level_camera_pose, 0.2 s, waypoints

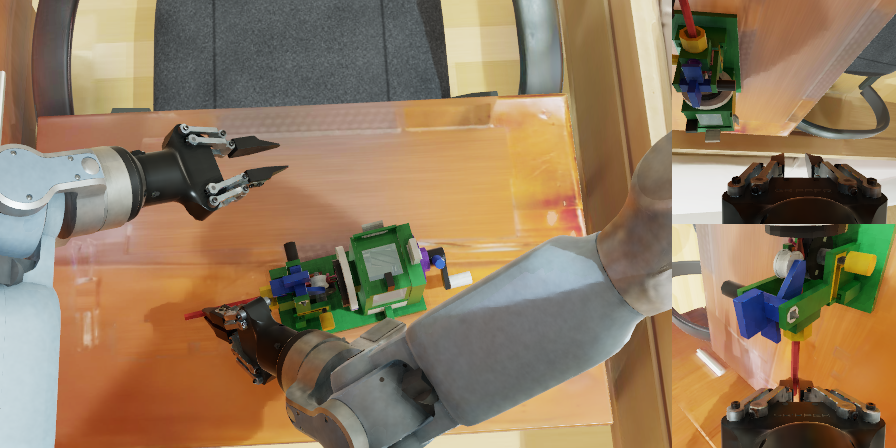R -140 1032 229, -62 66 42, 19 64 -74, 7. L -63 907 366, 74 57 37, -38 -10 92, 24. Camera 1099, 0 95 31, 100 0 0
R465758307438566542519564426007 L484727341574557537462490592024

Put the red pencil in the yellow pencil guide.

R465758308438566542519564426000
